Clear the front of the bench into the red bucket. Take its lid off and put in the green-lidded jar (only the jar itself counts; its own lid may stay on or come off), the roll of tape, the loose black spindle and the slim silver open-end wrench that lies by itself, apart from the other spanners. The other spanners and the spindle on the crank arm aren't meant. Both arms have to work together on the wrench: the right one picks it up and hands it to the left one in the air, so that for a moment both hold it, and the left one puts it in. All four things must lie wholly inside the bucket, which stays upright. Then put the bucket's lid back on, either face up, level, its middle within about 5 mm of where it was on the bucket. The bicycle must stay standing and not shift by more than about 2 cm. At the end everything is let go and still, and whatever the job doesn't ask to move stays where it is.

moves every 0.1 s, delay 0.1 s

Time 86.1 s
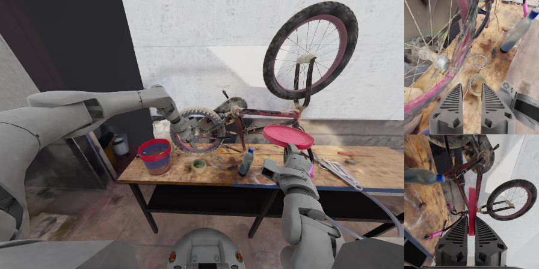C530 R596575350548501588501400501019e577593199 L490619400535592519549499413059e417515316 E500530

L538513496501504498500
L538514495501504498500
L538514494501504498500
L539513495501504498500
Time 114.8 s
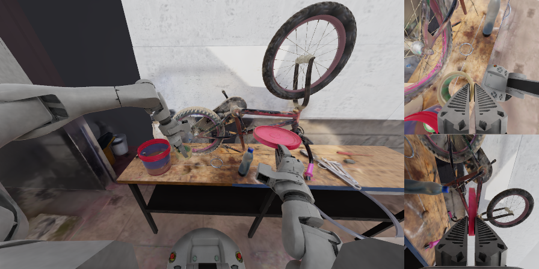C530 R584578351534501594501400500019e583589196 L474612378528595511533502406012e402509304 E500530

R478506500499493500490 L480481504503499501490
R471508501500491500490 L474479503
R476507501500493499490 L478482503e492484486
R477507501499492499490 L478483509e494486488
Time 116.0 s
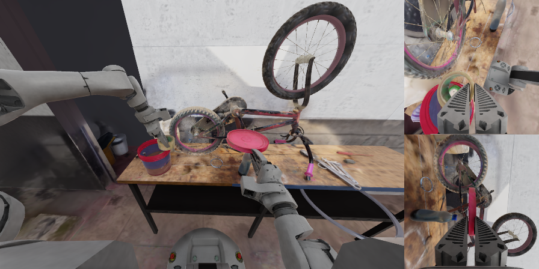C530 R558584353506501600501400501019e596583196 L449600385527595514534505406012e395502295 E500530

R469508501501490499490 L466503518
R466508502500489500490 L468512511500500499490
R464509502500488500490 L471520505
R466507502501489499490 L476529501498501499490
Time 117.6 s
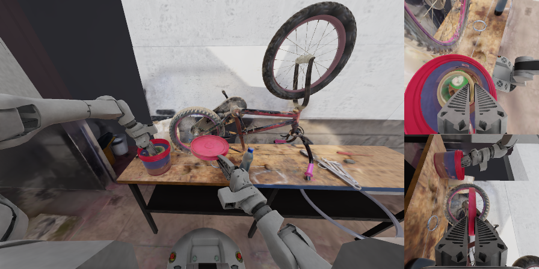C530 R520594354463501593501400501019e606584209 L428626390532594509531498405012e397512301 E500530

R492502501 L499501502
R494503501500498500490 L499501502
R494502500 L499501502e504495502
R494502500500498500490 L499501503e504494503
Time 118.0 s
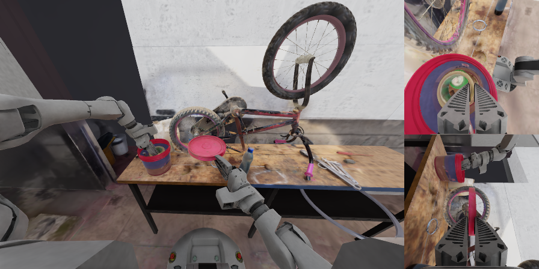C530 R517595354461501592501400501019e606585210 L428627390532594508531498405012e397512301 E500530

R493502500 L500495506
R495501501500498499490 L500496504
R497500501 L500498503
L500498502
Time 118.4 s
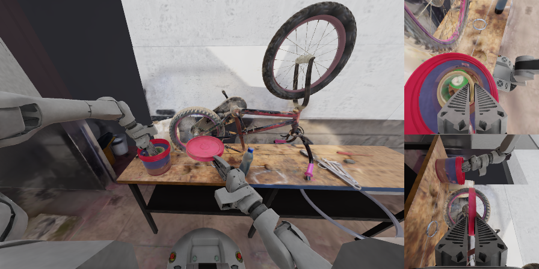C530 R515595354459501591501400501019e606586211 L428627390531595509530499405012e398511302 E500530

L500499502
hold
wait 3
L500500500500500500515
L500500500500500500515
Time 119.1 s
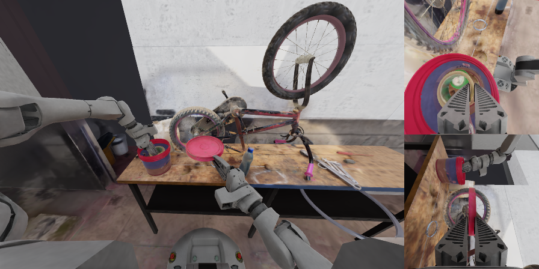C530 R515595355458501591500400501019e606586212 L428627391531594509530499405012e398511302 E500530

L500500500500500500513
hold
hold
hold
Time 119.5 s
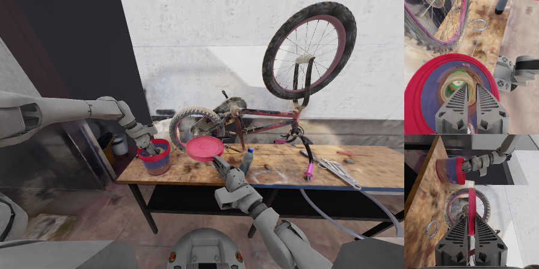C530 R515595355458501591500400501019e606586212 L428627391531594509530499405024e398511301 E500530

hold
R486502502500498500490 L495486500501499499500
R471503504500496500490 L491472500501497498500
R464501507501495500490 L485468502501495496500
R465499509502495501490 L481471504502494495500
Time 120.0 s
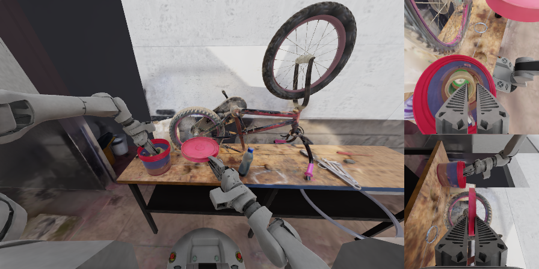C530 R508597355455502589500400502019e603589214 L426620391533594511532499405024e397509299 E500530

R465499510502494501490 L474476506502492495500
R465500511501494500490 L471479507503491494500
R466501513501493500490 L469481507504492494505
R466500514501492500490 L467483505504494494505
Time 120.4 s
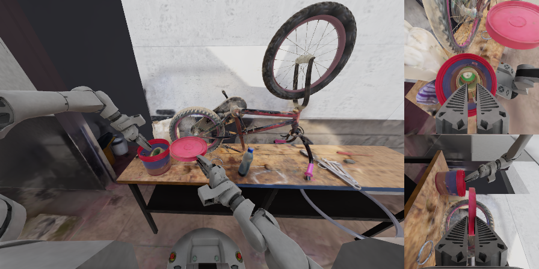C530 R493597359447501585501400501019e596596222 L416611393539591518542500409025e393508294 E500530

R466502515501492500490 L466488502505496495510
R466501516501491500490 L466494499506497496509
R467502518501491500490 L465499495508499495517
R467501519501490500490 L464502493510501495514
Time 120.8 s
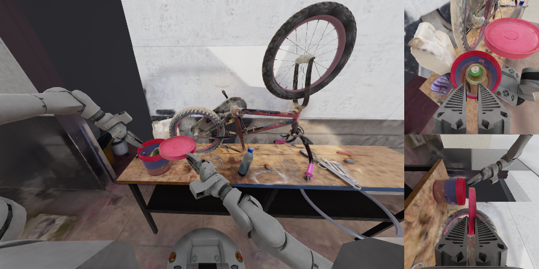C530 R478599365436500577501400501019e591601235 L402606395545585529546506412040e389511289 E500530

R469501518501490501490 L462505490511501496518
R471500517501491500490 L463506489511501496513
R470501518501491500490 L467506490509501497518
R468501519501491500490 L471508490507501497513
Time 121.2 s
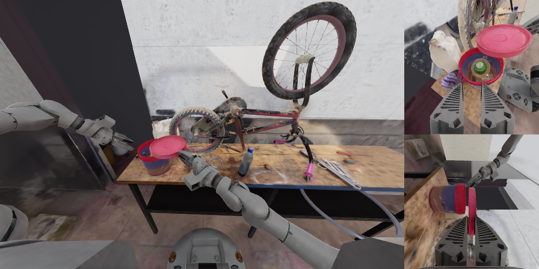C530 R467601371427500569501400501019e587603247 L390606392549577540545516412059e386515285 E500530

R468500519501493501490 L484506493504501498507
R468500519501494501490 L495507495
R480499511501497501490 L502502499
R482499510
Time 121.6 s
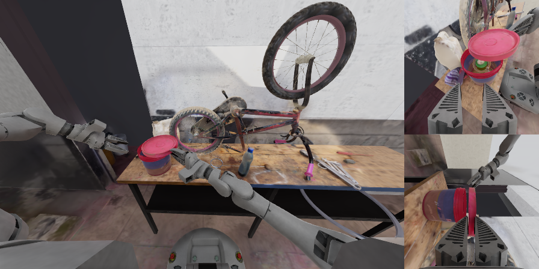C530 R455602378421500561501400501019e579604260 L384607390551574543545520413067e386519286 E500530

R479503510 Le502495503
R480502512501499500490 Le502494503
R488499508 L500492505
R490500505
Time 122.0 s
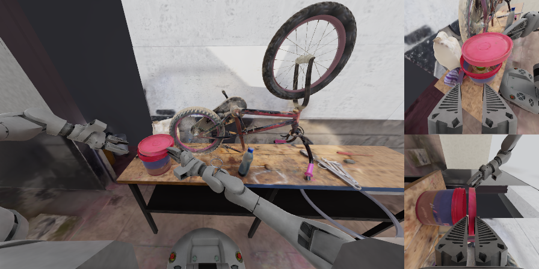C530 R449603382421499561501400501019e574604265 L384607391552574543545520413067e386519287 E500530

R489502504 L498504497
R489502504 L498503497
R491501503
R492501502
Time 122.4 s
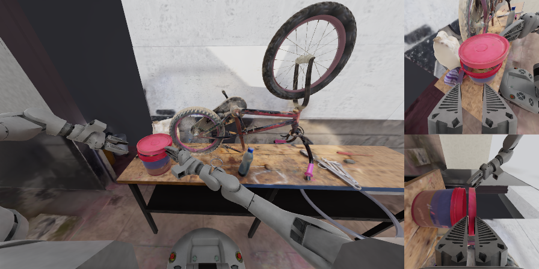C530 R445604384420499561501400501019e570604267 L384608390551574543545520413067e386519287 E500530

R493501501
R493501501
R494501501 Le503495504
R494501501 Le503494504
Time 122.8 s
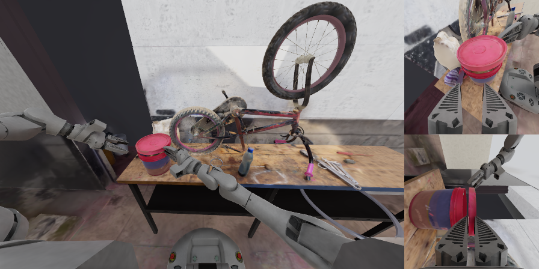C530 R443604385420499561502400501019e568603269 L384609389552574543545519413067e387518287 E500530

R495500501 L501493506
R496500500 L500499501
R498500499 L499505496
R498500498 L499503498
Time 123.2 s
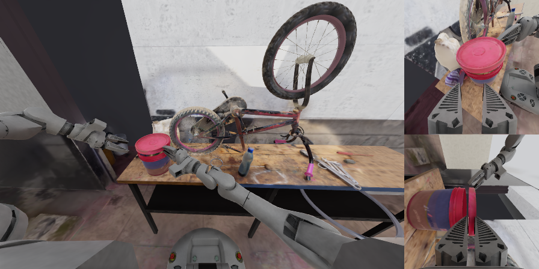C530 R442604386420499561502400501019e567603269 L384607390552574543545520413067e387518288 E500530

R498500498
R499501498
hold
hold
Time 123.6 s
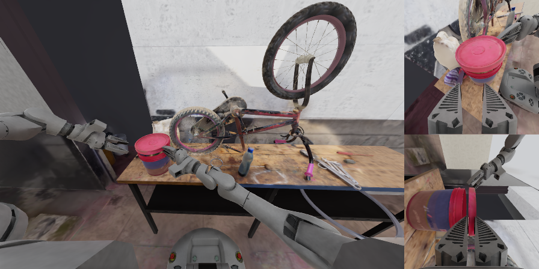C530 R442604386420499560502400500019e567603269 L384608390552574543545520413067e387518288 E500530

hold
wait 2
R497501500497500497490
R495501501495500494490
R497501501496500495490
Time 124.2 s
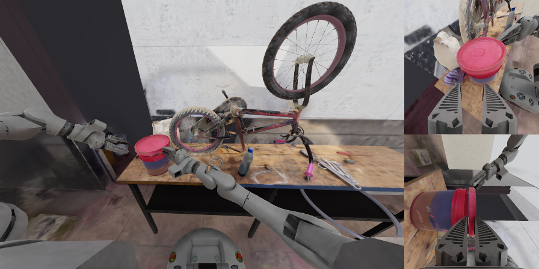C530 R441606385420503560498400502019e567603269 L384607390552574543545520413067e387518288 E500530

R500502502
R502503501
R504503500
R503504500501500502490
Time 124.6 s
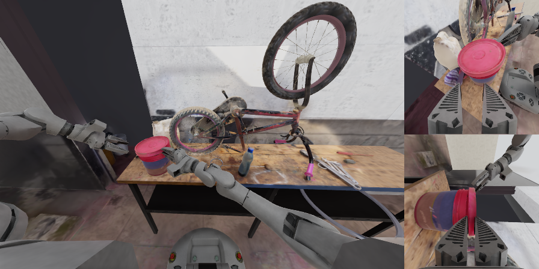C530 R440607385420507560495400504019e567603270 L384608390552574543545520413067e387518288 E500530

R502506499501500503490
R500509498501500503490
R499506497
R499506498501500501490
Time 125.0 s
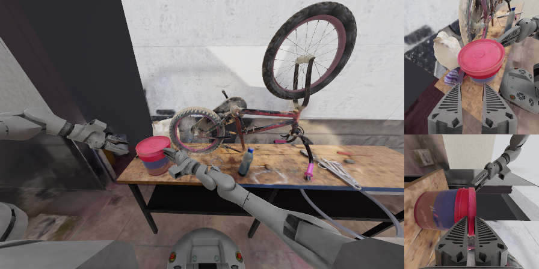C530 R441608386420503561498400502019e567603269 L384608390552574543545520413067e387518288 E500530

R499506498501500502490
R499507498501499502490
R499506498
R500504500
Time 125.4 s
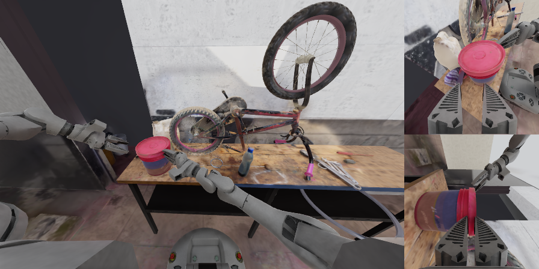C530 R441610385420500560501400501019e566603269 L384608390552574543545520413067e387518288 E500530

hold
hold
hold
R500502500500500500518
R500502500500500500518
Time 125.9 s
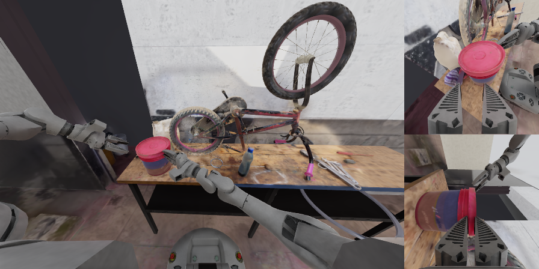C530 R441611385420499560501400501019e566603269 L384608390552574543545520413067e387518288 E500530

R505501496500500500516
R509499492
R516499488
R519498488
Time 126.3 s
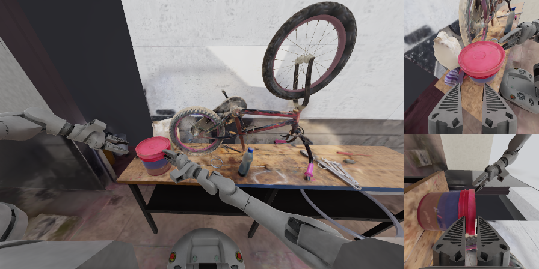C530 R443610383420499560501400500034e569604267 L384607390552574543545520413067e387518288 E500530

R517498489
R516488490
R518478490
R512484494
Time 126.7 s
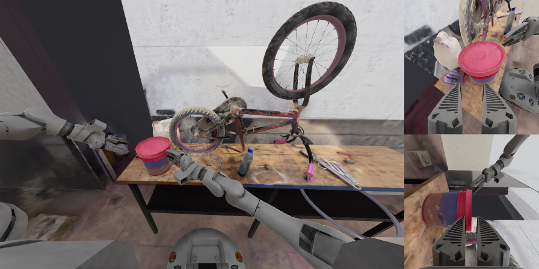C530 R449606378420499560501400500034e575604263 L384607390552574543545520413067e387518288 E500530

R505497498
R503501501
R503501502
R503501502
R503501502
R502500502
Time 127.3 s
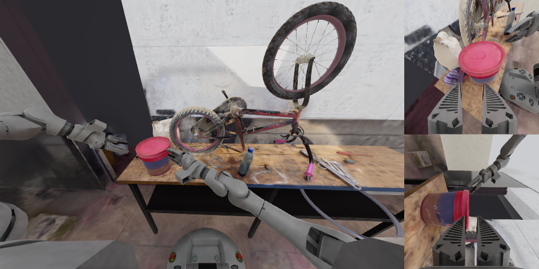C530 R451604377420499560501400500034e577604261 L384607390552574543545520413067e387518288 E500530

hold
hold
hold
hold
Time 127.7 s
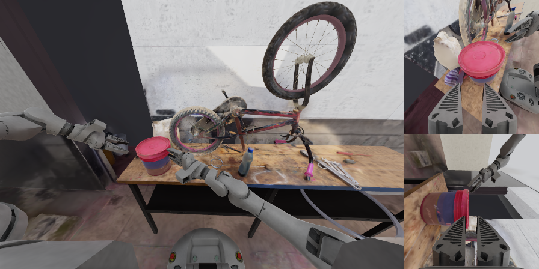C530 R451604377420499560501400500034e577604261 L384607390552574543545520413067e387518288 E500530

hold
hold
hold
hold
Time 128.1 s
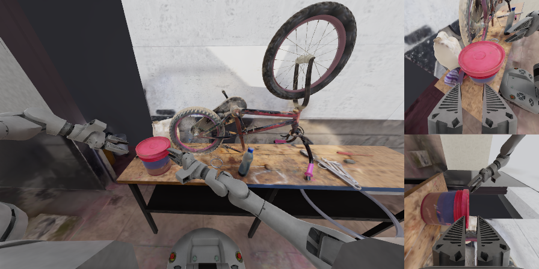C530 R452604377420499560501400500034e577604261 L384607390552574543545520413067e387518288 E500530

hold
hold
hold
hold
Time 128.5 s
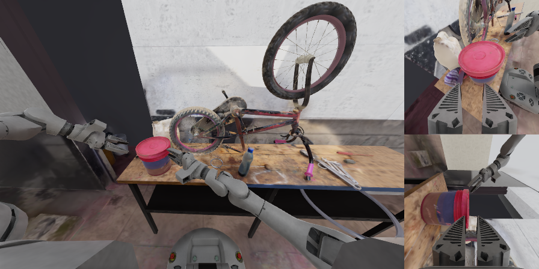C530 R452604377420499560501400500034e577604261 L384607390552574543545520413067e387518288 E500530

done
